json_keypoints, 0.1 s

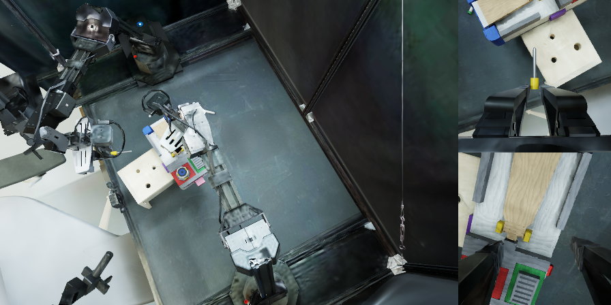R -33 39 211, -21 20 -96, 88 47 -9, 58. L -237 87 210, 39 -13 -91, -31 -95 0, 10. Camera -40 -298 1037, 13 27 -95, 90 -44 0
{"right": {"points": [-7.8, 14.7, 326.0, -67.3, 20.3, 214.9, 1.2, 57.4, 207.6]}, "left": {"points": [-284.6, 102.5, 319.5, -242.1, 72.8, 210.2, -232.7, 101.5, 210.3]}}

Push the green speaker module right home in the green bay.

{"right": {"points": [14.1, 15.2, 329.8, -53.3, 7.5, 223.3, 7.8, 55.3, 210.3]}, "left": {"points": [-285.2, 105.5, 316.5, -238.7, 81.1, 208.2, -233.0, 100.3, 208.1]}}
